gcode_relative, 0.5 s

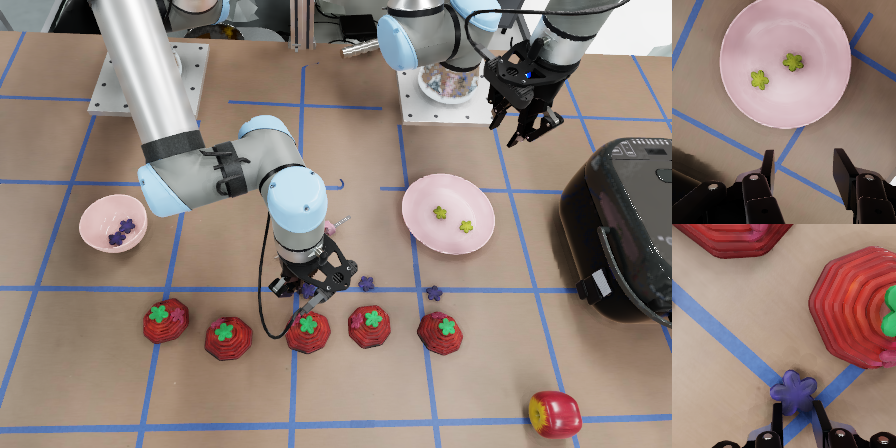R 548 6 19, 0 0 -100, 71 -70 0, 23. L 347 360 236, 0 0 -100, -86 -51 0, 44. Camera 857 11 802, -49 7 -87, 2 100 7

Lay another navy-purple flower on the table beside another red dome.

T1 G91 G1 X-0.4 Y0.6 Z-0.5 A0.0 B0.0 C0.0 S4.6
T2 G91 G1 X0.0 Y0.0 Z0.0 A0.0 B0.0 C0.0 S43.5
